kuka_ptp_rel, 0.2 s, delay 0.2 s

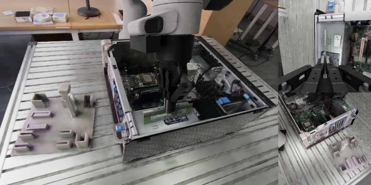R joints 0 -3 25 -150 27 173 15, 493 191 203, 39 21 -89, -78 -44 -45, 2. Camera 713 127 466, -67 -4 -74, -19 97 12

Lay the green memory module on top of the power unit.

PTP_REL {A1 0.20, A2 -0.12, A3 -0.20, A4 -0.04, A5 -0.06, A6 -0.12, A7 0.08}
GRIP(0.1)
